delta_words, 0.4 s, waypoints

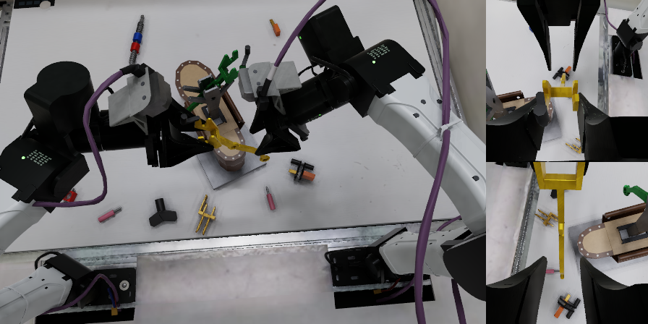R 16 576 246, -83 52 -21, -21 7 98, 39. L -67 521 230, 96 20 18, 20 -9 -98, 35. Camera 804, -1 94 33, 100 1 0

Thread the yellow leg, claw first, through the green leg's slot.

R right 20 up 7 away 1 tipnear 1 ccw 1 tipright 1 open 1 L up 4 tipaway 0 close 35
